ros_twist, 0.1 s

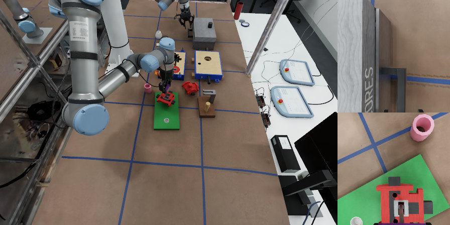R 367 -390 169, 0 0 -100, 40 91 0, 65. L 503 420 116, 24 0 -97, -97 -2 -24, 42. Camera 421 -1147 986, -3 58 -82, 100 6 1

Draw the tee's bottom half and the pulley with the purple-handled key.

right_twist: {linear: {x: 0.002, y: 0.000, z: -0.016}, angular: {x: 0.00, y: 0.00, z: 0.00}}
right_gripper: {position: 0.024}
left_twist: {linear: {x: 0.000, y: 0.000, z: 0.000}, angular: {x: 0.00, y: 0.00, z: 0.00}}
left_gripper: {position: 0.042}
